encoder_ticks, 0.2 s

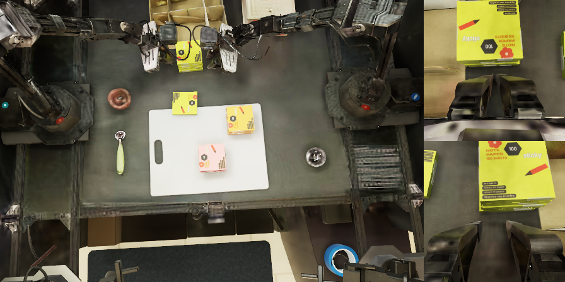R joints -25 21 25 57 18 -76, 153 -5 21, -1 60 -80, 100 1 -1, 31. L joints 35 7 44 -60 21 87, 167 122 24, 0 -55 -83, -100 -1 1, 4. Camera -312 13 1002, 20 -1 -98, -5 -100 0
1758,2284,2333,2700,2254,1181,31,2447,2122,2545,1368,2291,3042,4

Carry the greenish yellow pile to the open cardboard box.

1748,2301,2289,2653,2283,1201,32,2446,2122,2518,1428,2294,2970,3
